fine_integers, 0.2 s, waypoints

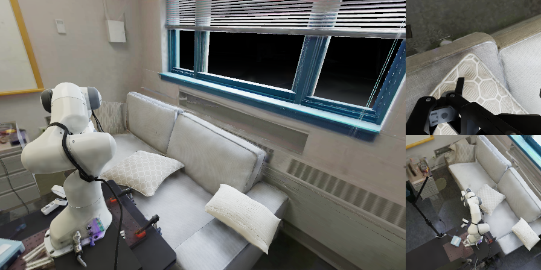R 206 674 245, 6 21 -98, 35 91 21, 86. Camera -98 -675 1058, 65 62 -44, 71 -70 5
20590,67412,24549,5649,30532,3382,8637

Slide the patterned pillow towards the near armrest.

20686,67769,23733,5670,30452,3365,8716
